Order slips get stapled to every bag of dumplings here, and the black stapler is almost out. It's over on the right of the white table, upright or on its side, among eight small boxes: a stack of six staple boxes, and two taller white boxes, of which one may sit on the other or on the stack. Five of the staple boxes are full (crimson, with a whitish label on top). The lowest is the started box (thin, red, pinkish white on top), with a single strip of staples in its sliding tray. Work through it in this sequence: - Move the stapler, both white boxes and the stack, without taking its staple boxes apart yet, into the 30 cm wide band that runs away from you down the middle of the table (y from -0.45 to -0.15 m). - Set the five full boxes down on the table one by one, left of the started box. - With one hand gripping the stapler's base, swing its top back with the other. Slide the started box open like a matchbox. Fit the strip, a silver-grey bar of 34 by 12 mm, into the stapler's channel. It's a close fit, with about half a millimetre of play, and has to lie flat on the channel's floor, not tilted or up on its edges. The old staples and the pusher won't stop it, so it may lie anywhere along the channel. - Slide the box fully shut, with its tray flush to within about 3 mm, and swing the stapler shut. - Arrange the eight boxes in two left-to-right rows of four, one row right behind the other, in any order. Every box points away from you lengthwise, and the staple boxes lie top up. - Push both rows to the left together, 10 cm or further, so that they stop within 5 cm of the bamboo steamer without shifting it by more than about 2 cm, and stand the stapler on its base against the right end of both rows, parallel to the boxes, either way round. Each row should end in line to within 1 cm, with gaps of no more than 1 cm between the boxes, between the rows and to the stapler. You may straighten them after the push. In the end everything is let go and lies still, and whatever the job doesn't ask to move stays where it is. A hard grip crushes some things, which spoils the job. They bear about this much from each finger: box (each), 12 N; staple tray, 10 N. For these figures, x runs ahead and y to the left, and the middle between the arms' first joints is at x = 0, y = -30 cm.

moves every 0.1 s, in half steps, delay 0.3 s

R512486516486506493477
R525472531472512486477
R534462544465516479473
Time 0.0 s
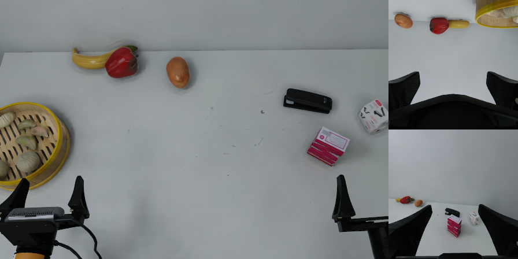C564 R572648297494496600600493506100 L427659299498519598400503498100

R539462549462516476483
R539478555458512475489
R540490559456510475500
R540502563454506477500
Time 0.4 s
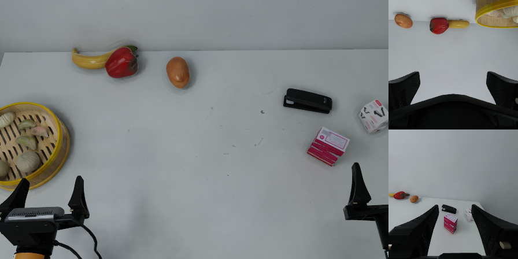C564 R575644302500511599599489502066 L427659299498519598400503498100

R541508565453502482500
R540516569452498486500
R537522574453494490500
R524516552468494495500
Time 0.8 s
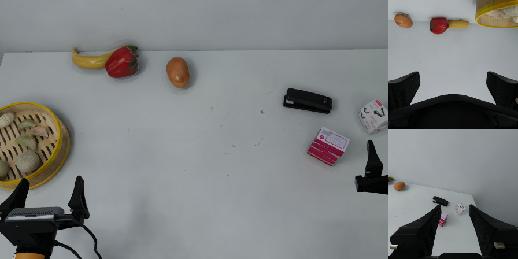C564 R581643311509536593597475500059 L427659299498519598400503498100

R525522550470494494500
R530532555469494497500
R528526551472494496500
R530534553471492498500
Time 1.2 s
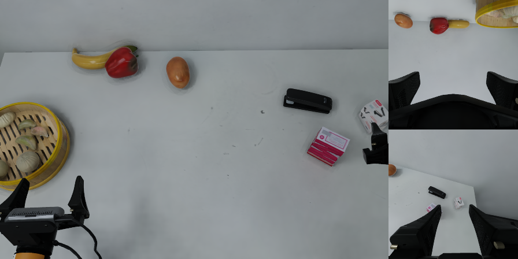C564 R586647321509557581596472509059 L427659299498519598400503498100

R532540554469490501500
R532538552471490500500
R532546550472488504500
R532554550473486506500
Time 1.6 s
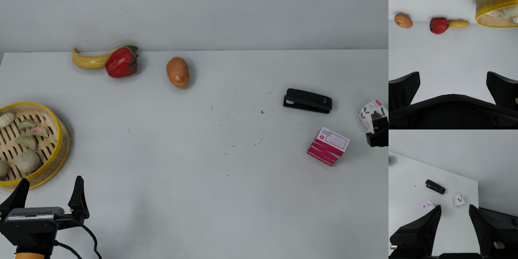C564 R591653330507571570595473517059 L427659299498519598400503498100

R534560552473484506500
R522540536482490504500
R523542532485488505500
R528550535484488510500
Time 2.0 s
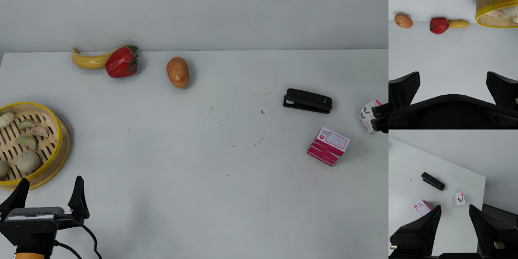C564 R596661338501582557594480528059 L427659299498519598400503498100

R531560538482484510500
R523548530486488509500
R520542524488488509500
R519536520490490508500
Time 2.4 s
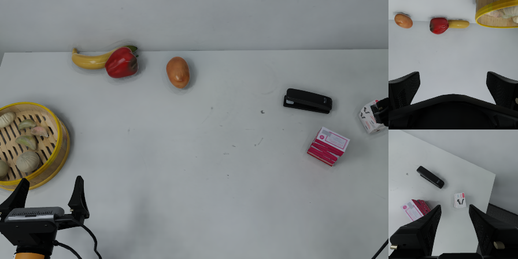C564 R599669343495587549593486535059 L427659299498519598400503498100

R518534518492490508500
R516530515493492506500
R513524513495494505500
R511518512495496505500
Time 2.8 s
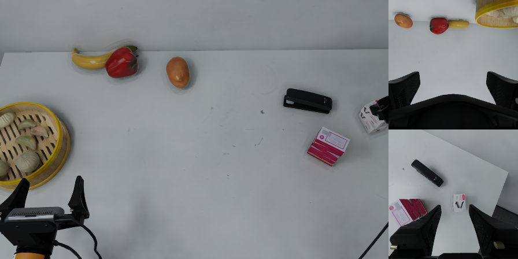C564 R603678348487591540591495542059 L427659299498519598400503498100

R508514508497496505500
R508512508497496505500
R508514508497496503500
R508514508497496503500
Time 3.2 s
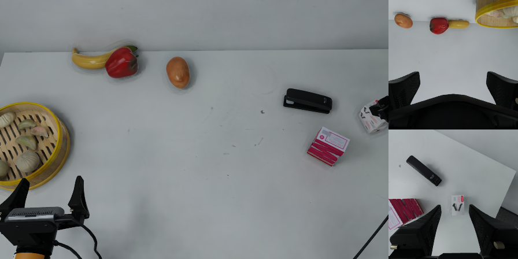C564 R605682350483591537589498545059 L427659299498519598400503498100

R508510507
R507504503
R504500501
R504498501
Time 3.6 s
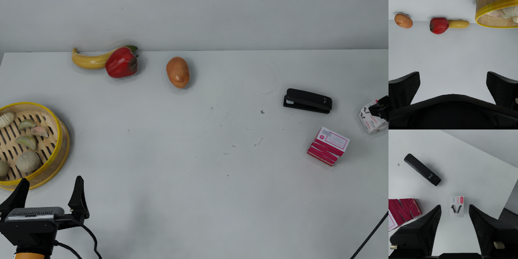C564 R605685351481592535589500546059 L427659299498519598400503498100

R504498501
R504498501
hold
hold
hold
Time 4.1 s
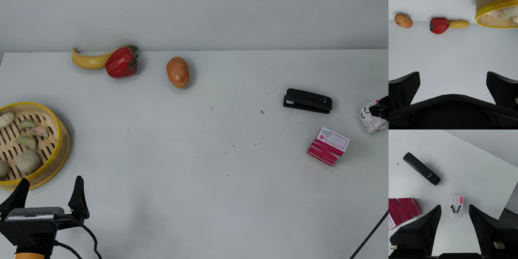C564 R606685352481592534588501547059 L427659299498519598400503498100

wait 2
R501516504500500500495
R501528504500500500495
R501534506500502500495
R503530505
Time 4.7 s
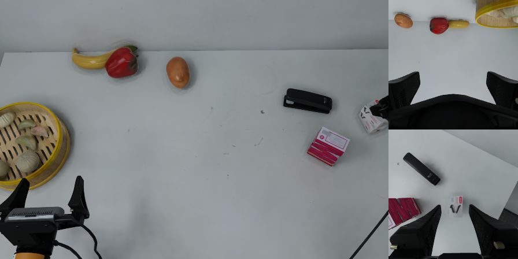C564 R606685352480592534588501547058 L427659299498519598400503498100

R503528503
R500526502
R500524500
R500524500
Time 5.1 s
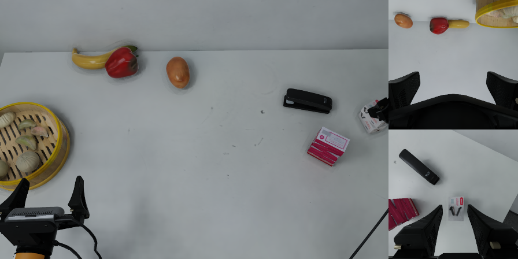C564 R606689352479592534588503547052 L427659299498519598400503498100

R500522502
R500522502
R500516500
R500510500
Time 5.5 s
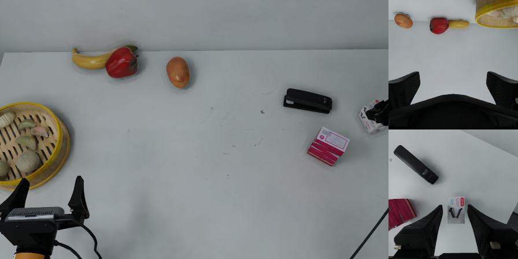C564 R606693352479592534588502547052 L427659299498519598400503498100

R500506500500502500495
R500506500500502500495
R500506500500500498495
R502504500502500498495
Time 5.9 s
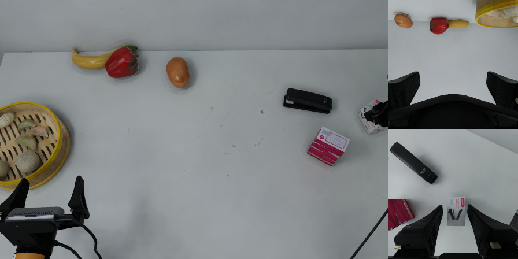C564 R606694352479592534588502547051 L427659299498519598400503498100

R502504500502500498495
R500502500500500500495
R500500500500500500495
R498500500500500500495
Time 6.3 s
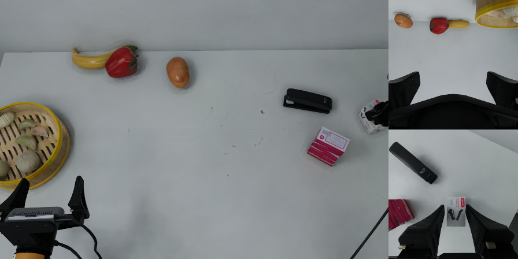C564 R606695352480592534588502547044 L427659299498519598400503498100

R500500500500500500495
R500500500500500500495
R500500500500500500495
R498500500500500500495
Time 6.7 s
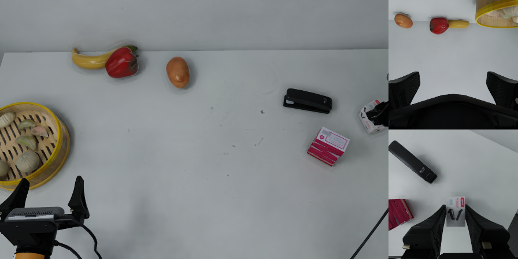C564 R606695352480592534588502547037 L427659299498519598400503498100

hold
hold
hold
hold
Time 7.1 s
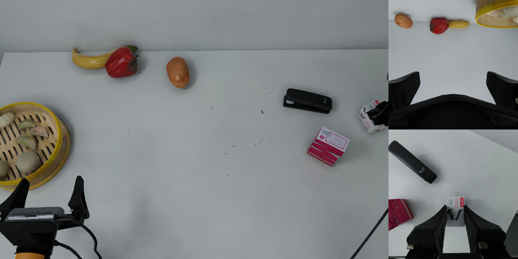C564 R606695352480592534588502547031 L427659299498519598400503498100

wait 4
R500462500500504500500
R498422500500506500500
R469420501500508500500
R441432503500508500500
R429456503500508500500
R422482501498508500500
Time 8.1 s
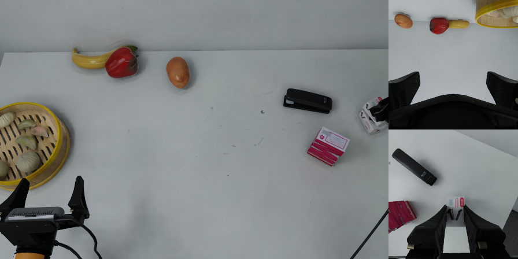C564 R606690353481592535590502543031 L427659299498519598400503498100

R423496503498508498500
R420502507500508498500
R446500508501506496500
R446498508503506495500
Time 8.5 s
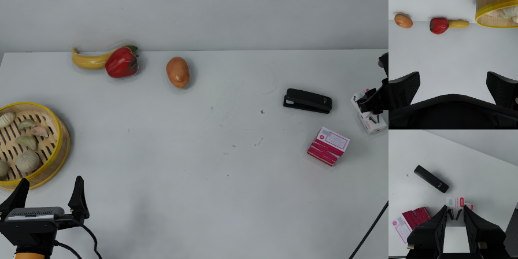C564 R594683353481592535592504539031 L427659299498519598400503498100

R438498507503506495500
R426500510503508497500
R446498508503504497500
R446498508503506497500
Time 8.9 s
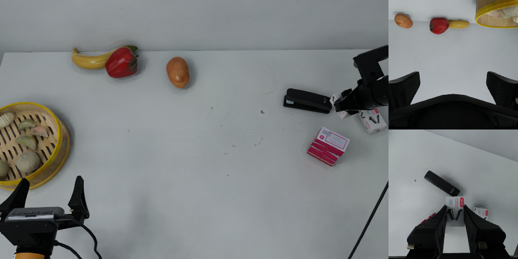C564 R582685354483592535593504536031 L427659299498519598400503498100

R440498505503506497500
R424498507503508497500
R444496506503506497500
R446498504503506497500
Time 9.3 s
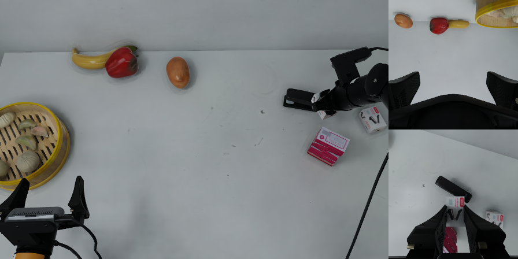C564 R573686354485592535594503533031 L427659299498519598400503498100

R439502501503506497500
R426504500503508497500
R445502502502506498500
R445506500502506498500
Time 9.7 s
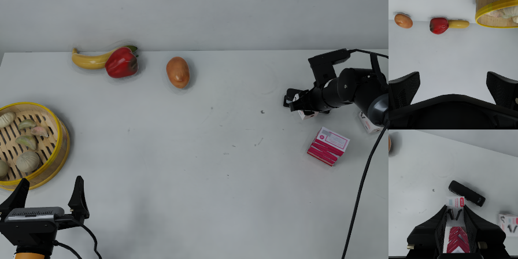C564 R560687354487592536596503528031 L427659299498519598400503498100

R436506500502506498500
R422504501504508499500
R444498504504506499500
R444496506506506499500
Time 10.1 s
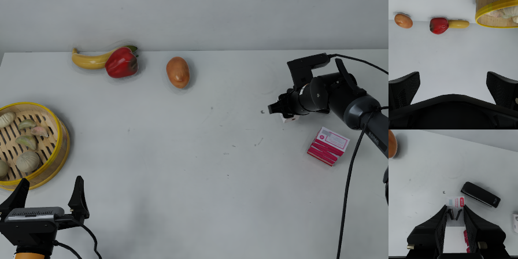C564 R549688353489593536597502524031 L427659299498519598400503498100

R436498506505506497500
R421502503503508497500
R441500501503506497500
R444500496502506498500
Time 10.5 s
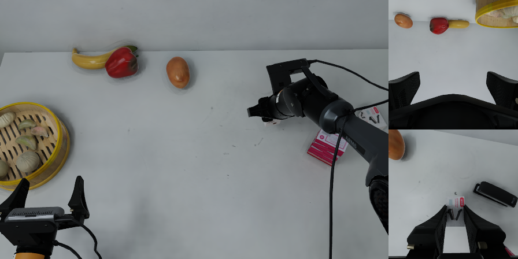C564 R538690352491593536598502520031 L427659299498519598400503498100

R439502493502508498500
R427502494502510498500
R446500496501506496500
R447500493501506496500
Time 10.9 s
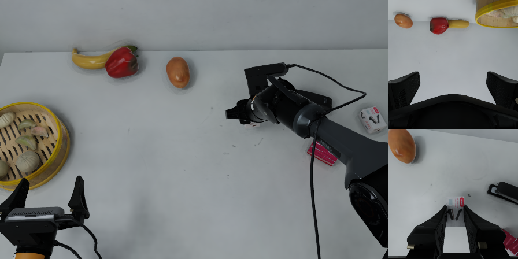C564 R527691351492592538599502517031 L427659299498519598400503498100

R440502489501506496500
R429502485501510496500
R446500489501506496500
R448500487501506496500
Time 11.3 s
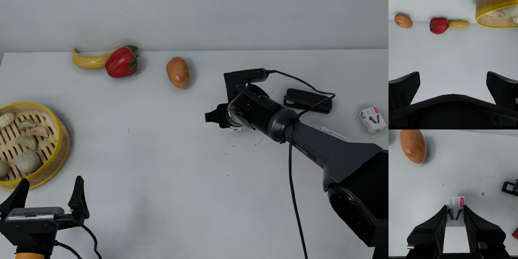C564 R516692349493592538599502512031 L427659299498519598400503498100

R442500486503506495500
R431502482503510497500
R450500486503506497500
R450500486501508496500
